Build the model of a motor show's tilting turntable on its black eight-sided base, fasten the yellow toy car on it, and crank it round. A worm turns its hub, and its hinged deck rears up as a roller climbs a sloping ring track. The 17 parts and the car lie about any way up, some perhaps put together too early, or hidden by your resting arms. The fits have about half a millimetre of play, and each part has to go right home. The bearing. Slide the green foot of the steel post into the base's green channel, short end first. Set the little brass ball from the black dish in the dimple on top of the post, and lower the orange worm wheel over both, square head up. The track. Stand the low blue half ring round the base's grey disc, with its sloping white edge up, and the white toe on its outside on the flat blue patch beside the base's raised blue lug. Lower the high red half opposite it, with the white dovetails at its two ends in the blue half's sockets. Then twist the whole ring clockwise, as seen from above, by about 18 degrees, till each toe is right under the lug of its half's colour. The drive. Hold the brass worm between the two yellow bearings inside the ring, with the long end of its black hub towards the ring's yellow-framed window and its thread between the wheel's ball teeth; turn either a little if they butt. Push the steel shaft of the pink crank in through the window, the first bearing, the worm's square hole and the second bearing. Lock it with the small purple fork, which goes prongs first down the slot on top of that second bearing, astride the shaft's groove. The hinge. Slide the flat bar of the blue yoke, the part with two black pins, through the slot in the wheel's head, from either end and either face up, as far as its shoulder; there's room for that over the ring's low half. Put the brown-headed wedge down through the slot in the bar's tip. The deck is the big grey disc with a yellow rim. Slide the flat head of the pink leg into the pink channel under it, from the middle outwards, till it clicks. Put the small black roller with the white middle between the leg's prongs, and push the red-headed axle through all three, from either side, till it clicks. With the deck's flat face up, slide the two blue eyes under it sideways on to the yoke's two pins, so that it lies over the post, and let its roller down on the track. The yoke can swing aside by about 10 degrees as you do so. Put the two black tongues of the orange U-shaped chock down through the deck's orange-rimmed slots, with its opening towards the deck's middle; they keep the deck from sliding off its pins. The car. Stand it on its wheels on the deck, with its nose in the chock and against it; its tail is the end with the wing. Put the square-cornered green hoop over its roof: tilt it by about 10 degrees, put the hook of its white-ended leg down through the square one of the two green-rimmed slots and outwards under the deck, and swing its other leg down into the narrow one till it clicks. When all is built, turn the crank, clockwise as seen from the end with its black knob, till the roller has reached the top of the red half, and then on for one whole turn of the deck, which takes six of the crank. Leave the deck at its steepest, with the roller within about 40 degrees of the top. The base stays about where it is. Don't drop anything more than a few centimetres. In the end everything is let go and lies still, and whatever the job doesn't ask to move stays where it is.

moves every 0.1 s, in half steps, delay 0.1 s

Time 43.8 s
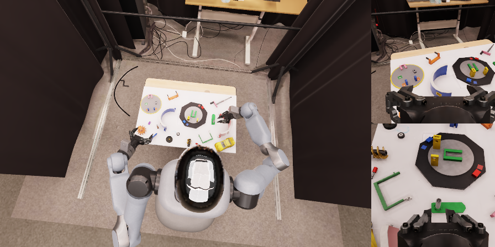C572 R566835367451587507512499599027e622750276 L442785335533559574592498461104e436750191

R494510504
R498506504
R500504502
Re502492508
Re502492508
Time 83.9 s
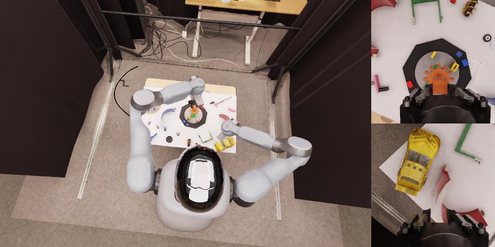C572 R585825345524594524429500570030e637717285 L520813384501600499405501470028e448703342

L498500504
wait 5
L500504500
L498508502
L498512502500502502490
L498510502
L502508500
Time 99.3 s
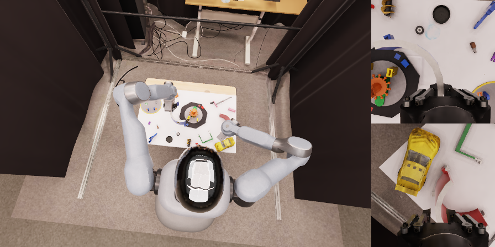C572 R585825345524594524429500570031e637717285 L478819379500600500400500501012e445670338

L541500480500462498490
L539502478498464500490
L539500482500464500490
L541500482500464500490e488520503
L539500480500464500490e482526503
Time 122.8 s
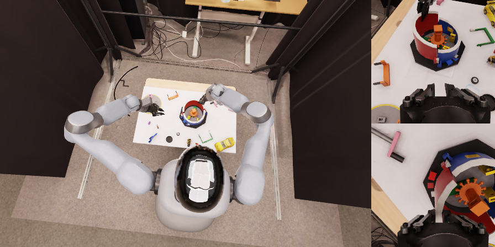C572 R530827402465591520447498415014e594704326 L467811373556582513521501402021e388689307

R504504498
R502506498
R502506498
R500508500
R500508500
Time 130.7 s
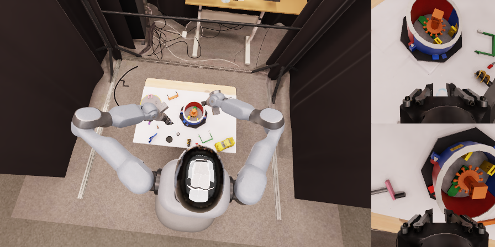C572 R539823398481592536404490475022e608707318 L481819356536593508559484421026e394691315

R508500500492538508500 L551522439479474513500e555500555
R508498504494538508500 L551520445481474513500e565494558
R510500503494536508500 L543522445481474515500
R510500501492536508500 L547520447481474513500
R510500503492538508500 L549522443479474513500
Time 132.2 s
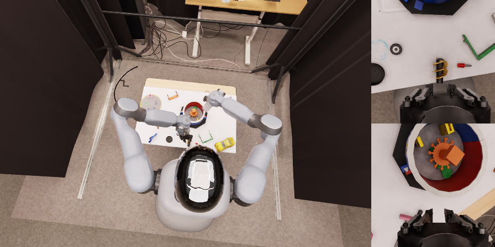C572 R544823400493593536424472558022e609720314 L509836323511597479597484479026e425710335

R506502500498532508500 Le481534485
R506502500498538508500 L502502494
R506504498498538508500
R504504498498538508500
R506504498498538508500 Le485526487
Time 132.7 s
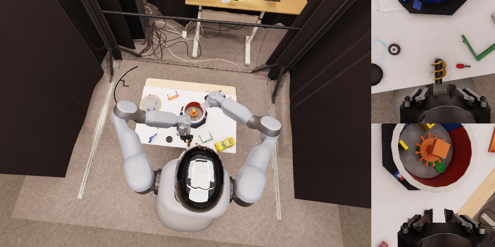C572 R547823400498593537447468578022e609723313 L509837323511597479597485480026e424715334

R504502500499536510500 Le483530483
R506504500499536510500e493534488 L502502496
R508504502498538508500e489536489
R506506498498538508500
R504504500499538510500 Le489518489
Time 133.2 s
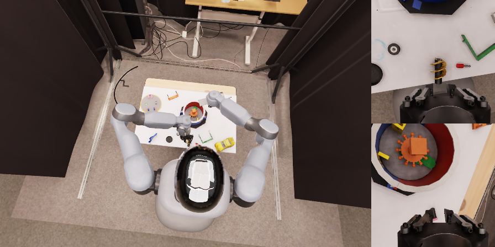C572 R549823401503593536479465591022e607731310 L509837323511597479597484479026e422719332

R506504500499538510500 Le487522487
R506504502498538508500
R506504498499538510500
R501514488497544514500e387656420
R507518486497546514500e380618433 Le491514490
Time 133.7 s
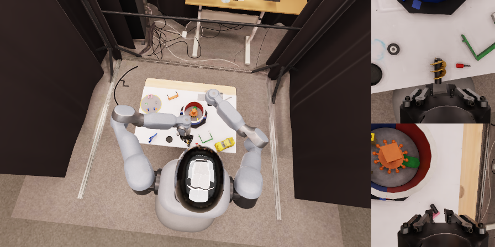C572 R551822403509593536511463592022e597749303 L509837323511597479597484479026e421721330

R493514488497526512500 Le491514490
R496508492498508506500
hold
hold
hold
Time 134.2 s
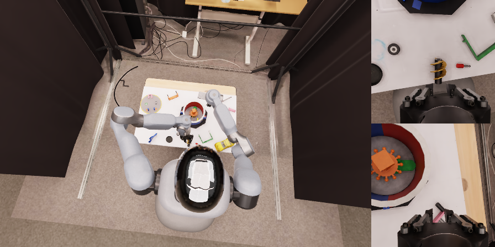C572 R552824401509594533527466590022e582763295 L509837323511597479597484479026e420723329

hold
R502500502502516504500
R506500502504532508500
R496506494503538514500
R504508494503530518500
R502506496503514512500 Le493514490
R506502498 Le493514490
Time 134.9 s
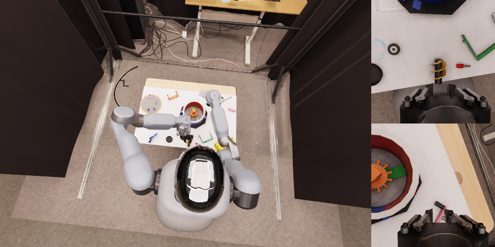C572 R554824402510593534549465580022e565770289 L509837323511597479597485479026e420723329

R496498500
R496498500
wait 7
R502500502513504511500
R504500504525508521500
R510506499529510524500
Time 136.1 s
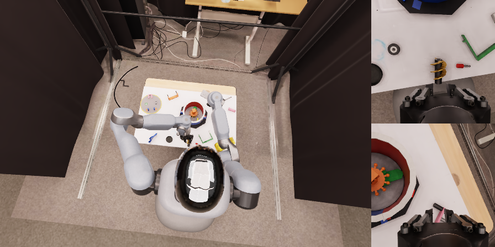C572 R553824403506591541553463576022e565772285 L509837323511597479597484479026e419725328

R508502502531510524500
R510500501529512524500
R510500499527512524500
R510502501525516525500
R510504499524518527500
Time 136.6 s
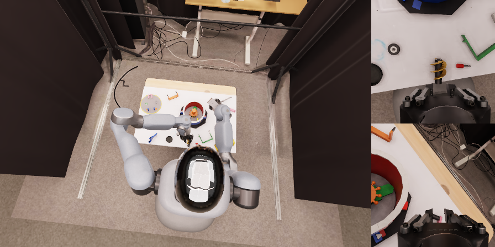C572 R555824404492577563569458560022e563779267 L509837323511597479597484479026e419725328

R510506499518520529500e508508457
R514508499512522529500e508506467
R514508501510524529500
R512512501508524532500
R508514500506524532500e505502480
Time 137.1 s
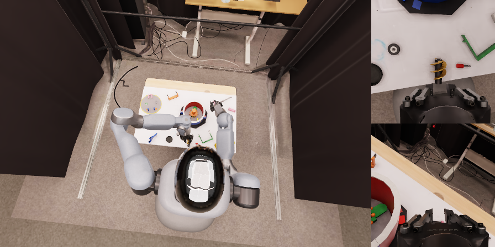C572 R557825404486564576588473539022e563781257 L509837323511597479597484479026e419725328

R512510501508524530500e509502479
R510512499508522530500
R510514499506522530500
R512514499504528530500e505502486
R512512501504530526500e509502487
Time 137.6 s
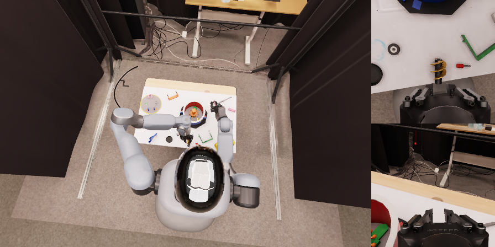C572 R558826405487555583598498518022e562782253 L509837323511597479597484479026e419725328

R508514500499530520500
R508514500495532518500
R504510502491534519500e507500512
R506510502489534515500e513498519
R508504506489534513500
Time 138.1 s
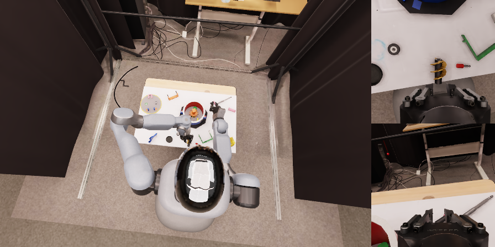C572 R561830404502557582598516487022e562782252 L509837323511597479597484479026e419725328

R506506506489534513500
R504506506489534513500e510494539
R506506508491534513500e517492545
R510506507489534511500
R510508505487534511500
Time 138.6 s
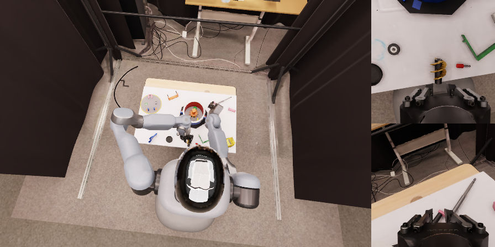C572 R563832405519566572586524455022e564780261 L509837323511597479597484479026e419725328

R506506508485534511500e512482565
R508508506482534509500e518478575
R510508507480532505500
R510510505476530505500
R508512506474530505500e516454595
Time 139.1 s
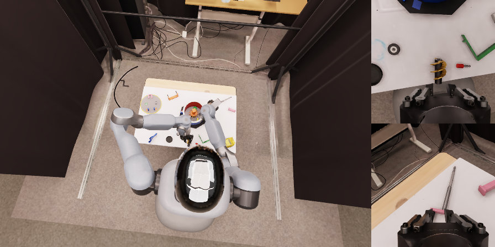C572 R565835404532579552566521428022e565775278 L509837323511597479597484479026e419725328

R512510505476530503500e520444601
R516510507482520501500
R518512507490512499500
R512516501494508500500
R508514502494506500500e516480527
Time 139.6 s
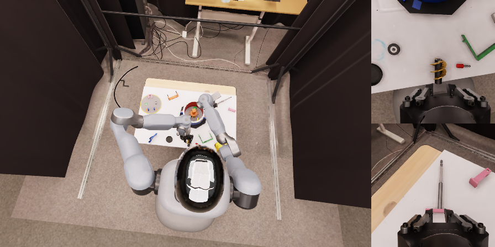C572 R566838406537587533551511415022e566766295 L509837323511597479597484479026e419725328

R508510504494506500500e518476529
R514506505496506498500
R512508503496506500500
R504506500
R502500502e511490509
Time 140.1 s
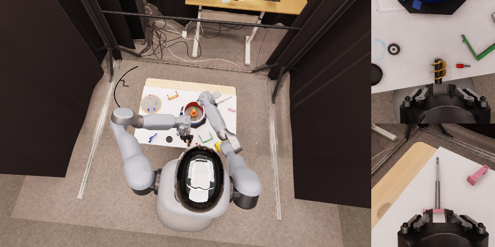C572 R567841406538588528547508412022e568762300 L509837323511597479597484479026e419725328

Re512494507
R508496504
R506498502
R506498502
R504498502
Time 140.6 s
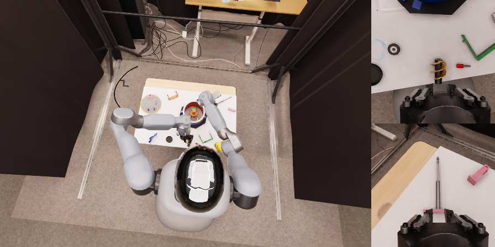C572 R567841406538588528547508412022e569761301 L509837323511597479597484479026e419725328

hold
hold
hold
R506516504 L502516496
R513528509 L502530492
R514530507 L501534490
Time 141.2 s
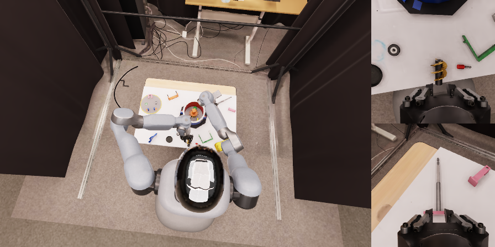C572 R569842407538588528547508412022e569760302 L509839323511597479597484479026e419726328

R512524505 L504528492
R508520506e509484518 L506522494e503526490
R506516504e511482517 L506518494e503526490
R512510507 L506514494
R508510506 L504512498
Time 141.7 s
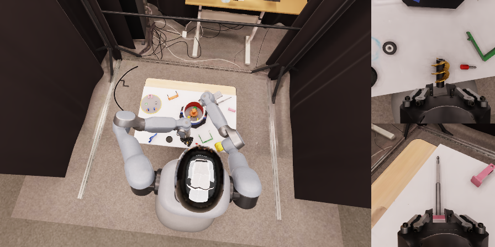C572 R571848408538588528546508412022e569758305 L509845321511597479597485480026e420731326

R502508502 L506508498
R500508502 L506508496
R500510504e503488512 L506510496
R502510504e505484514 L504512494
R506502506 L502508496
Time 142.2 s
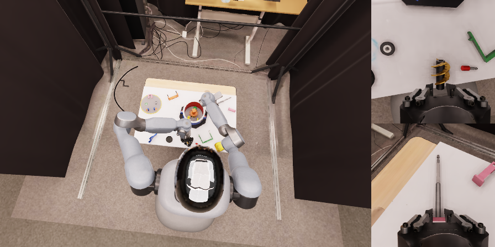C572 R572850409538588528546508412022e569756306 L510847321511597479597485480026e421732326

R504502502 L504504498
R500502500500502500478 L506500500500500500481
R498502500500502500478 L504500498500500500481
R496500500500500500487 L504500498500500500486
R498500500500500500491 L502500498500500500490
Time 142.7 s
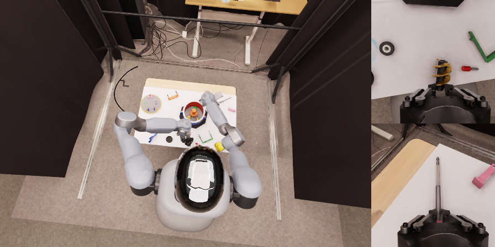C572 R573850409539588527546507411011e569755308 L510848321511597479597485480018e421733326

R498500500500500500491 L502500498500502500490
R498500500500500500491 L502500498500502500490
hold
L504500498
L504500498
hold
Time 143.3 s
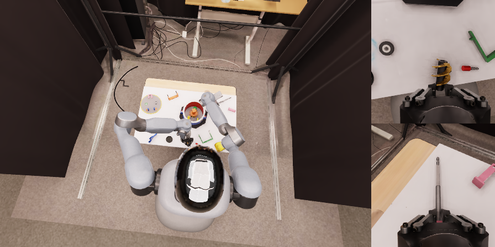C572 R573850409539588527546507411011e569755308 L510848320511597479597485479018e421733326

hold
hold
L500500500500500500514
L500500500500500500506
hold
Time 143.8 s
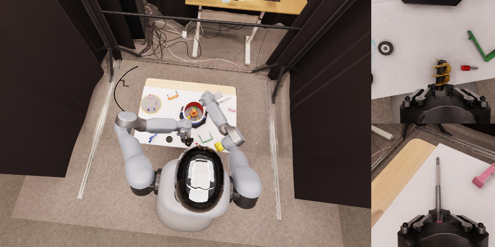C572 R572850409539588527546507411011e569755308 L510848320511597479597485479022e422733326

hold
hold
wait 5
L500500500504502498500
L498500498508506494500
L496498494508508494500
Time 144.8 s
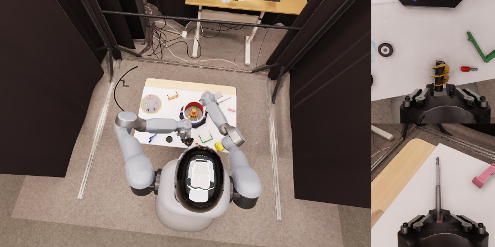C572 R572850409539588527546507411011e569755308 L511848321512598481596484477024e421733326

L494500492508506494500
L498500494508506494500
L494502492508506494500
L498500494504504496500
L498500492
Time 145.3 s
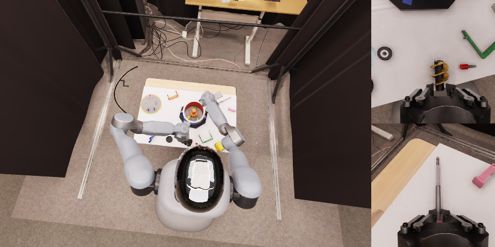C572 R572850409539588527546507411011e569755308 L510848320516598488594481470024e417732324

L500500498500500500483
L500500498500500500483
L500500498500500500488
L500500498500500500491
L500500498498500500490
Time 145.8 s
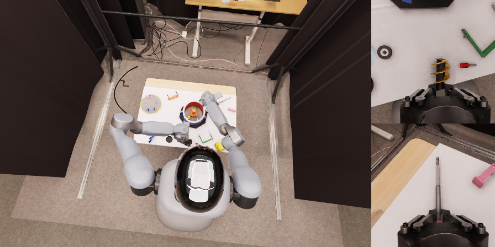C572 R572850409539588527546507411011e569755308 L510848320516598488594481470017e417732323

L500500498498500500490
hold
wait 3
R500478500 L500476500
R500454498 L500454500
R508446500502492502491 L507442518502488498490
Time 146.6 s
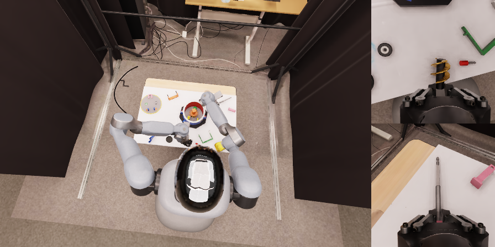C572 R573848409539588526545507411011e572755307 L509846319516598487594481470017e416731324

R516450497502484502491 L512444531500474496490
R541470488500474502491 L512452541500466496490
R551484485502464502491e609506452 L513458547502464498490
R561492478502460500491e615500443 L515460543500462498490e485514483
R557492477500458500491 L515460543500462496490e485520479
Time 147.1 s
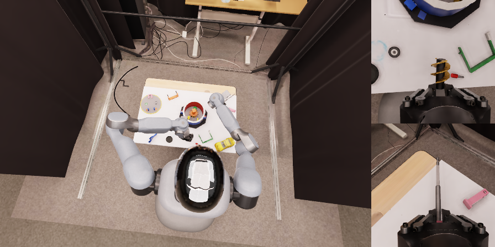C572 R583840406532588535562508422011e591757298 L512834328520598491598479495017e413728323

R545492477500458502491 L514470539498462496490
R547492477502460502491 L512474539498462498490
R537496474500460502491 L513482543496462500490
R530498472500462502491 L514486541494464498490e509544481
R522498473500462500491 L514492541492464500490e513556475
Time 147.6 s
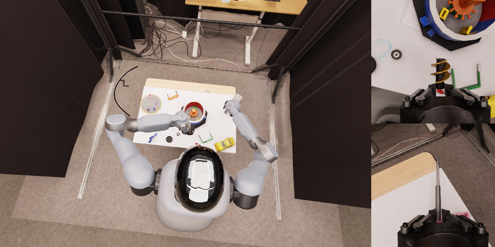C572 R595838401516588544586509450011e613753285 L516827338524597497593478529017e412731321

R522500469500460500491 L514498537490462501490
R518502469500460500491 L518498539492462498490
R522502467500462500491 L513498543494462500490e521540487
R518502469500460502491e553438487 L510498541492462500490e527548482
R520500471500460500491e550432493 L516498537490462499490
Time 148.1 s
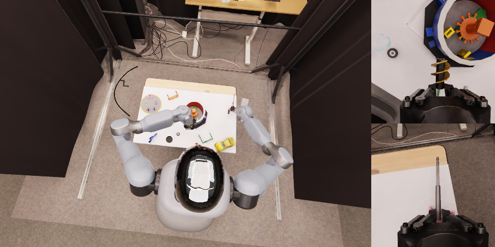C572 R599839394499588547598511483011e627744277 L520825349524597498578482559017e417742318

R525496475500462498491 L512500539490462501490
R518500471500462500491 L512502541490464503490
R512500469500462500491 L510506539488464505490e546538493
R508500469500464500491 L510508541488464505490e552542491
R496498470500464500491e516458507 L514512535486462503490
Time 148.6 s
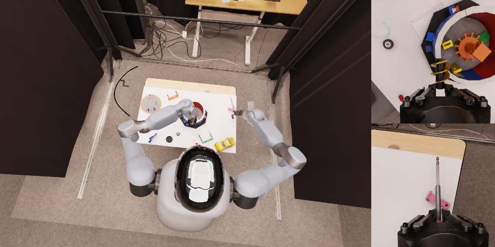C572 R602839386482588544598511519011e635732275 L523826359523597497555489583017e426749317

R494500468500462500491e515460511 L508514540486464507490
R494498470500460500491 L508512542486464507490
R494498470500462500491 L511508545488464505490e554514507
R494498470500464500491 L506526536493470510490e556518501
R492500468500464502491 L505546522495476514490
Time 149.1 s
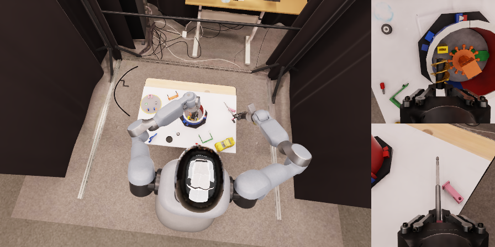C572 R599839378467587535585511552011e638725277 L526829369519598494527501596017e438753319

R488500469500462502491 L502534506497488510490
R484502467500462500491 L496512504
R472502468500462500491 L496500506
R464502466500462500491 L498498504
R456504466500462502491 L498498504
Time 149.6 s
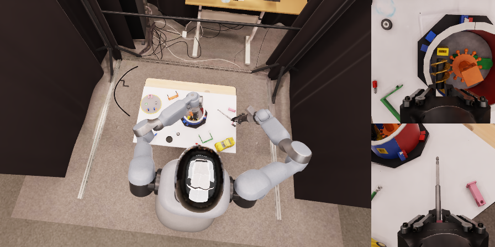C572 R594839369456587521561512578011e638723280 L527834370515599493519505598017e445754319

R448504465500462502491 L498496504
R450506465500466502491 L498496504
R456504470502470502491 L500498504
R465504476500476500491 L498498504
R477500487500486500491 L498496504
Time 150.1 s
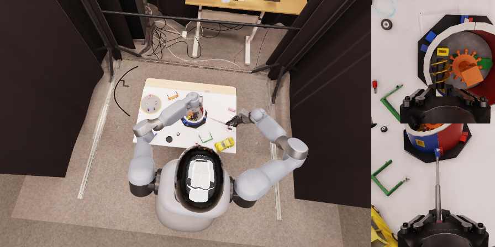C572 R583841361451587508535512593011e635723284 L527834370515599493519505598017e445754319

R478498495500492502491e496512500 L498498504
R480500495500494500491e496512500 L498498504
R476502493500494502491 L498498504
R480500495500494502491 L498498504
R486502495 L498498504
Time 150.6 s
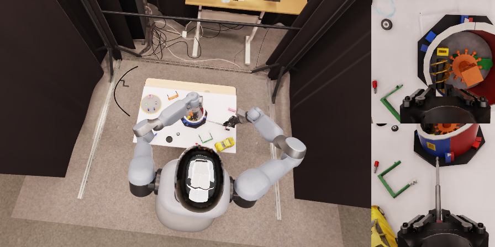C572 R577841360450586504528511595011e634725285 L527834370515599493519505598017e445754319

R486502495498496500491 L498498504
R486502495498494500491
R486500497
R492498500500498500491
R496500498
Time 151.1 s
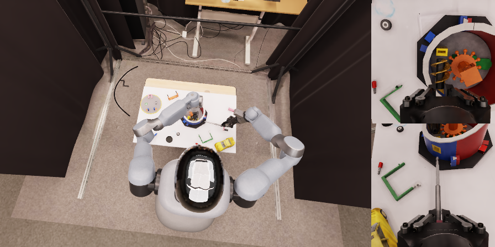C572 R574841359450586502524512596011e633725286 L527834370514599493519504598017e445754319

R496500498
hold
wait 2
L502504500504502500490
L502508502506502500490
L502512496506502500490
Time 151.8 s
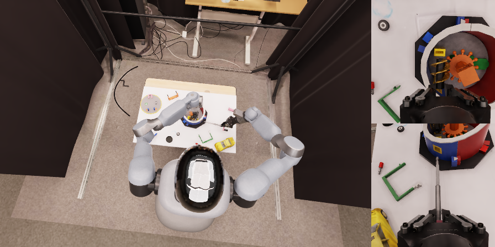C572 R574841359450586501524512596011e633725286 L527834372515599495520502598017e444754319

L498512492
L496510492
L494510496498500502490
L494510496498500504490
L496510496500500508490
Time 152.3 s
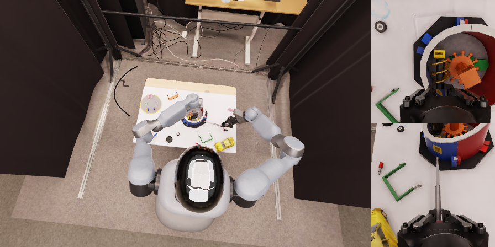C572 R574841359450586501524512596011e633725286 L526836371514599497520500598017e444755318

L498510498503500510490
L498512498501500510490
L498512498500498508490
L500512498
L500514496
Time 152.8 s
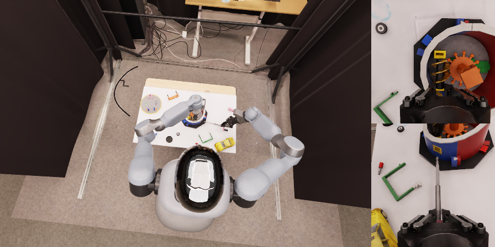C572 R574841359450586501524512596011e633725286 L526838371508600499520500598017e447754319

L500514496
L500516494498500502490
L500518494
L500518496500500504490
L500512494
